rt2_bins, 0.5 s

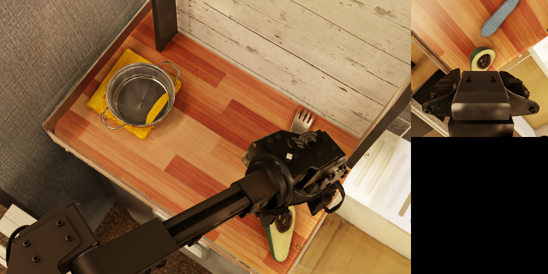R 265 -98 101, -10 -1 -99, 77 -63 -7, 51. Camera 86 -103 768, 28 20 -94, 58 -81 0

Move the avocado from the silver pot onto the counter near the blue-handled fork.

0 128 128 127 128 129 128 0
